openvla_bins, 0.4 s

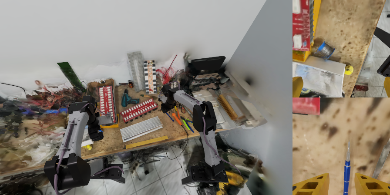R 157 100 963, -10 55 83, 82 -43 38, 28. L -283 188 723, 0 58 81, 38 75 -54, 94. Camera 866, 0 -62 -78

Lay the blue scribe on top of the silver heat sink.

128 129 129 127 130 128 77 127 128 128 128 126 129 254
